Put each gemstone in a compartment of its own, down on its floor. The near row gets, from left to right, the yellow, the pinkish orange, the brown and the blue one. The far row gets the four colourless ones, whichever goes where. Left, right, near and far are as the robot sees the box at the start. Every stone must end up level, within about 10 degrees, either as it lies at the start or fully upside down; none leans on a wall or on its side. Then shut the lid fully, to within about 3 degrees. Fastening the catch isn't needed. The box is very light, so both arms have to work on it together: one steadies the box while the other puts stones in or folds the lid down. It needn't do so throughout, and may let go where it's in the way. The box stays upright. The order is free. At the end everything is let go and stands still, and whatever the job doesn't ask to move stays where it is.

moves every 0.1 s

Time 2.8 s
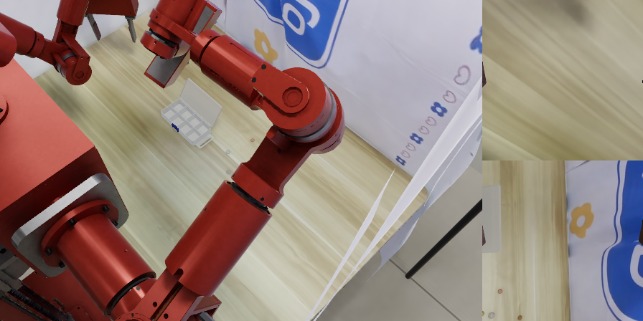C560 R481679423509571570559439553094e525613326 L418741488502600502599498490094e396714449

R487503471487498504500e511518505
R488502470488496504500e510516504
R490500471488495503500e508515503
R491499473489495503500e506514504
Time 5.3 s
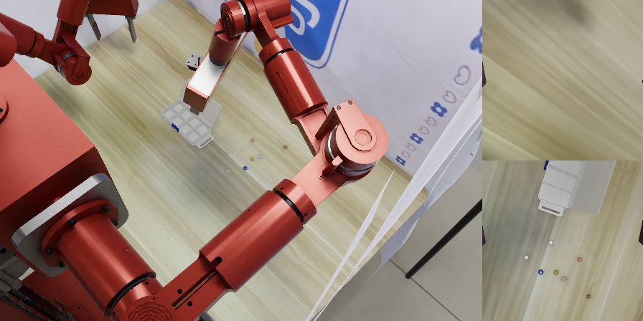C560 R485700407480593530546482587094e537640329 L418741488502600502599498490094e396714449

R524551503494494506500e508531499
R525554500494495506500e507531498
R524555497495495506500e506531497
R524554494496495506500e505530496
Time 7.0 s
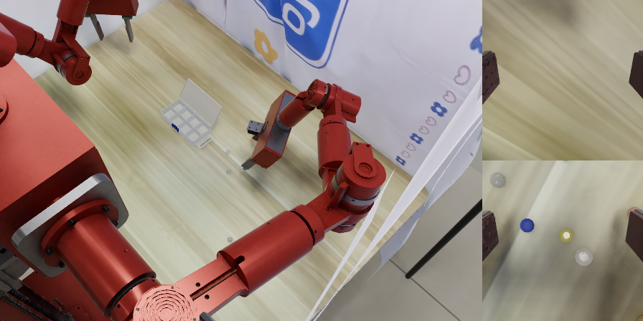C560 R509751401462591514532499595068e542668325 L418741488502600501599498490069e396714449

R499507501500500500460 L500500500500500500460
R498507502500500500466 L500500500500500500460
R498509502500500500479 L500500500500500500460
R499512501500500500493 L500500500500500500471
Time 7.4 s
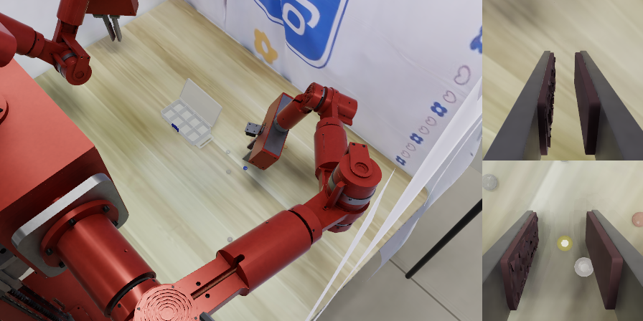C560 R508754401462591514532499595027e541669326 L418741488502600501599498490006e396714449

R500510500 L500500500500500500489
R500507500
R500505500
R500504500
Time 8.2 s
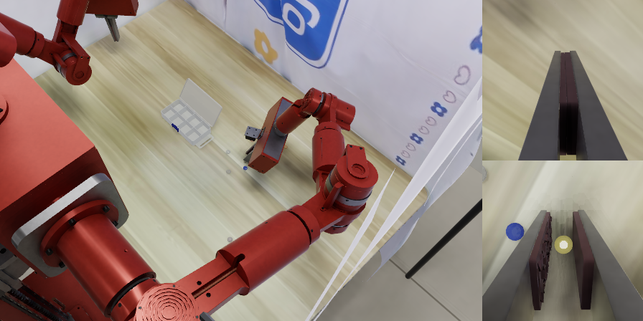C560 R508758401462591514532499595011e541672326 L418741488502600501599498490000e396714449

R500500500500500500495
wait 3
R500497500
R500494500
R500491500
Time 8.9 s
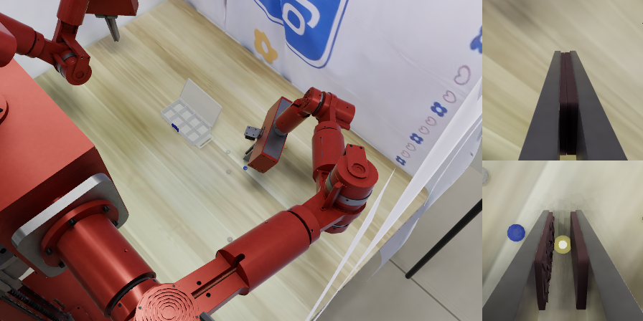C560 R508757401462591514532499595009e541671326 L418741488502600501599498490000e396714449

R500489500
R500490501
R500491500
R500493500
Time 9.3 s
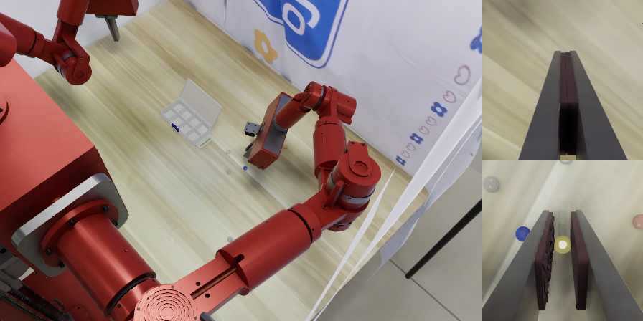C560 R508753401462591513532499595009e541669326 L418741488502600501599498490000e396714449

R501494500
R500493500 L500499500
R500493500
R500494500 Le496501504
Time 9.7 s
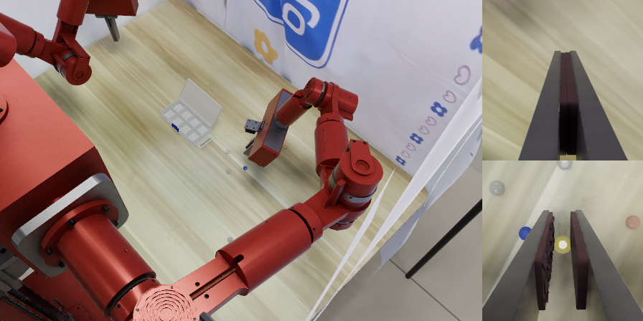C560 R508750401462591513532499595009e542667326 L418741488502600501599498490000e396714449

R500495500 Le496501504
R500496500
R500496500 L500499500
R499496500
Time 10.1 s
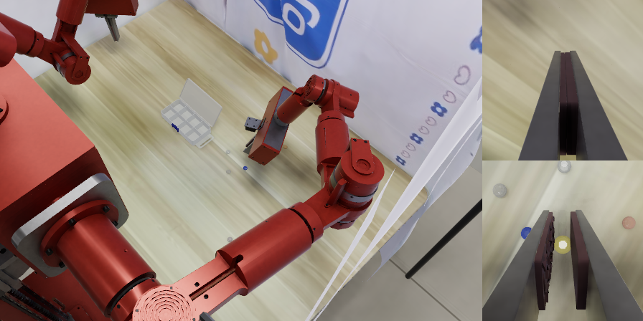C560 R508748401462591513532499595009e542666326 L418741488502600501599498490000e396714450

R500496500
R500497500
R500497500
R500498500
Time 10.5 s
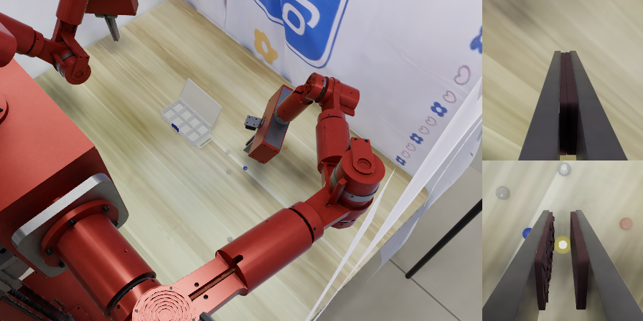C560 R508747401462591513532499595009e542665326 L418741488502600501599498490000e396714450

R500498500 L500499500
R500497499
R500497500
R500498500
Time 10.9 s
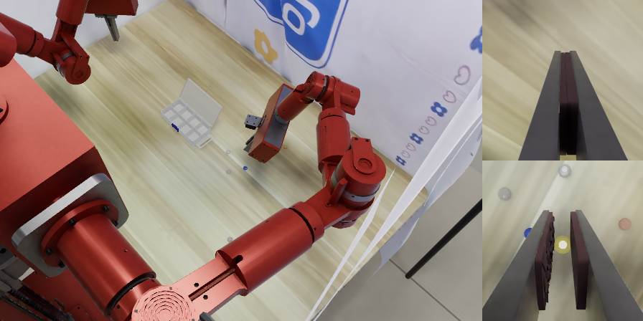C560 R508746401462591513532499595009e542665325 L418741488502600501600498490000e395714450

R499498500
R500498500
R500497500
R500497500
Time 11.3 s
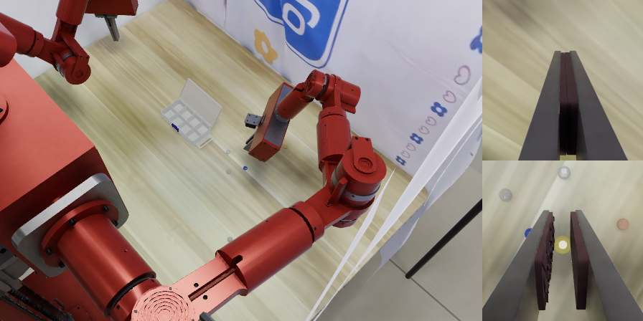C560 R508745401462591513532499595009e542664325 L418741488502600501600498490000e395714450

R500498500 L500499500
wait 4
R499500501e499500501
R494503503499502499500e496502504
R488506506498504498500e493505508
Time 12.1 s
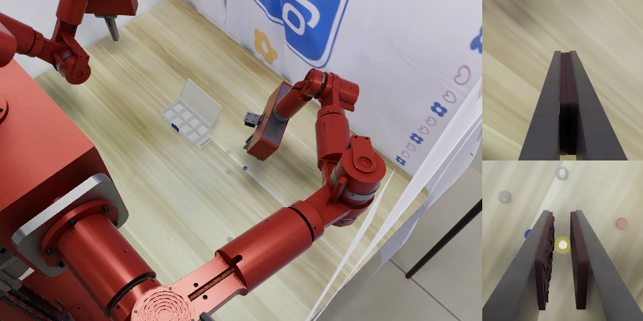C560 R507745402463592513535500594009e541664326 L417741488502600501600498490000e395714450

R483508510498505498500e490508511
R478509514498507498500e487510513
R473509517499509497500e484511515
R469509519499510497500e482512516
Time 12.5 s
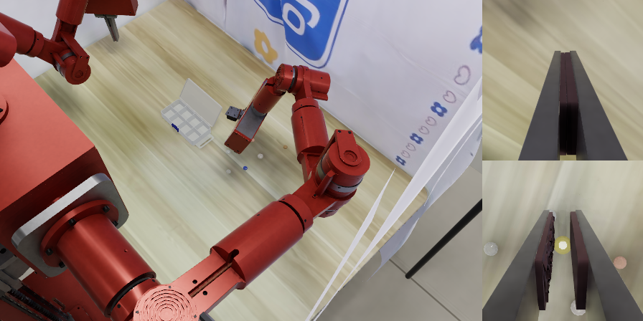C560 R497749409469594515547501588009e536669332 L417741488502600501600498490000e395714450

R466508521500511498500e479513517
R463505523501512499500e478514516
R461502524502513499500e476514516
R459499524503514500500e475513515
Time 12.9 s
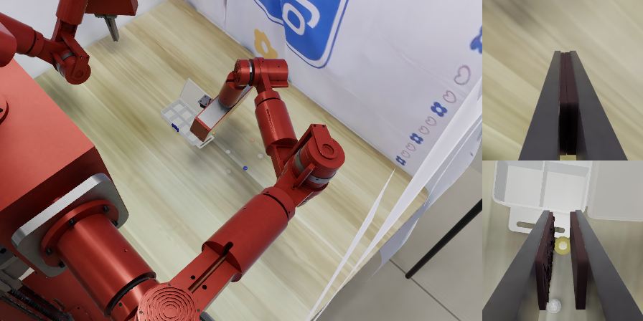C560 R482750419475594523564499577009e526674339 L417741488502600501600498490000e395714450

R459497524503513502500e474512514
R460494524504513503500e474511513
R462491522504513503500e476509511
R466490520504511503500e477507510
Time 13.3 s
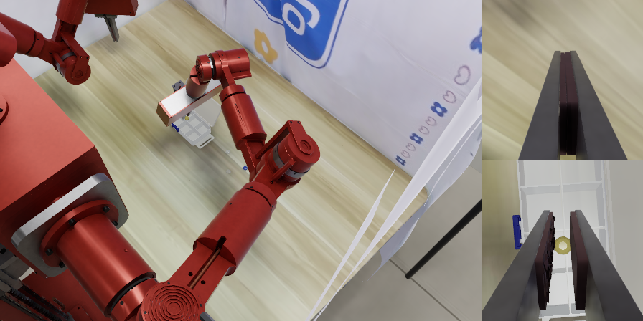C560 R465748429477591533579498562009e516679344 L417741488502600501600498490000e395714450

R470490517504510504500e480506508
R475491514503509504500e484505506
R482493510502506503500e487503504
R490495505501503501500e493502502
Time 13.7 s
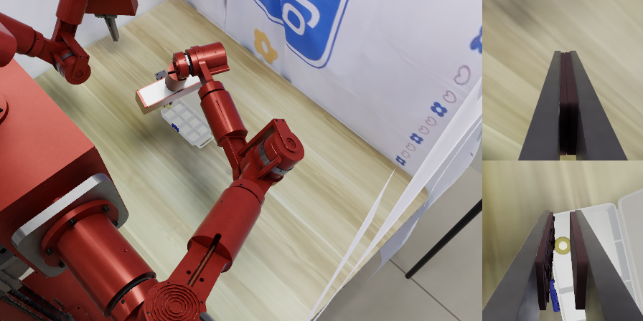C560 R456744435476589540585499553008e509681347 L417741488502600501600498490000e395714450

R496498502e497501501
hold
hold
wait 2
R500503501
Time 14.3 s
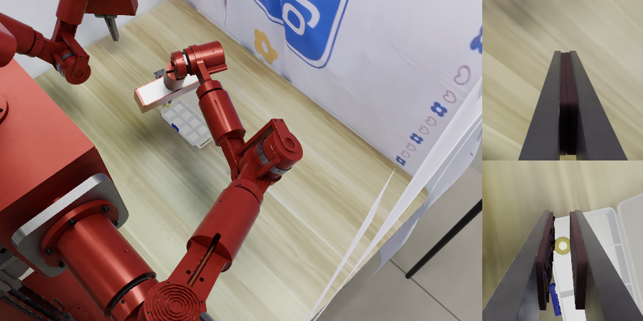C560 R455744435477588540585499552008e509681347 L417741488502600501600498490000e395714450

R499506501
R499509502
R499512502
R499512502501500501500
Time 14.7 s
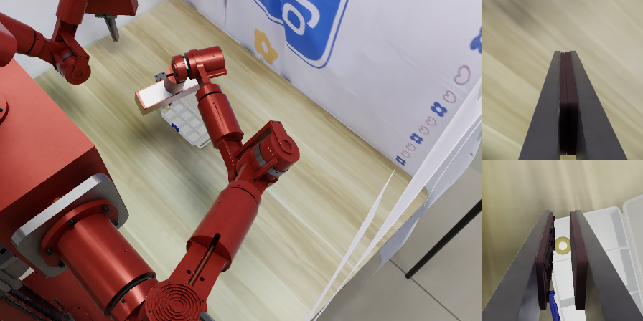C560 R454747436476588541586499552008e507683347 L417741488502600501600498490000e395714450

R499511502
R500509502
R499506502
R499505501
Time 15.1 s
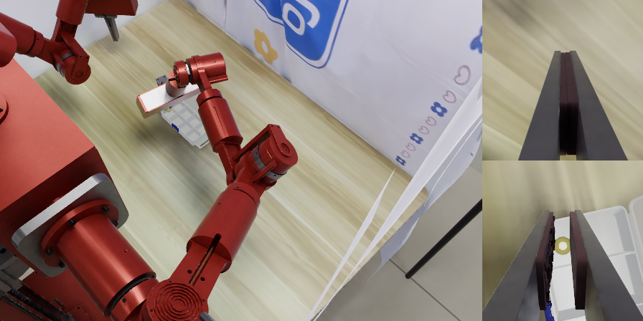C560 R455751437476588541586500552008e507685347 L417741488502600501600498490000e395714450

R499504500
R500503500
R500502500
R500501500500500500505
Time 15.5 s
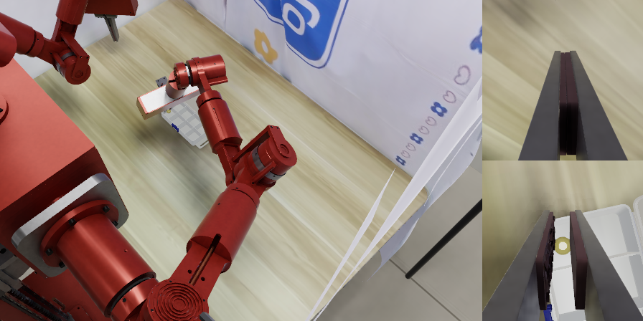C560 R455752437476588541586500552009e506685346 L417741488502600501600498490000e395714450

R500500500500500500505
hold
hold
hold
